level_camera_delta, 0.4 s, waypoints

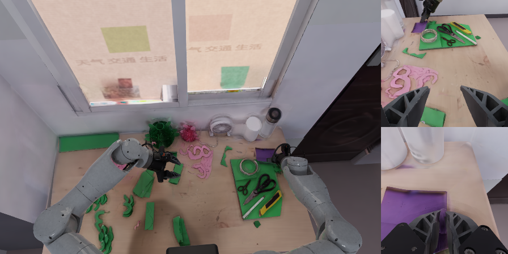R 431 1231 533, -1 79 62, 100 0 1, 9. L -55 1049 396, 71 71 1, 1 0 -100, 44. Camera 1246, 0 87 50, 100 0 0

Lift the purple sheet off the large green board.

R499403499500500500491 L500500500500500500501
